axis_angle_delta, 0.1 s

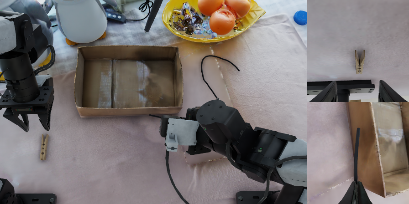R 196 -74 63, 49 50 -71, 85 -9 53, 3. L 186 262 59, -52 -4 -85, 3 -100 3, 46. Camera -2 25 709, 36 -6 -93, -1 -100 5

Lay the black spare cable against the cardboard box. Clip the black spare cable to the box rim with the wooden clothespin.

right position: 0.0 0.0 0.0; rotation: -0.17 0.84 -0.51 0.1; gripper: 0.0
left position: 0.5 -0.2 0.1; rotation: 0.82 -0.57 -0.01 1.8; gripper: 4.6
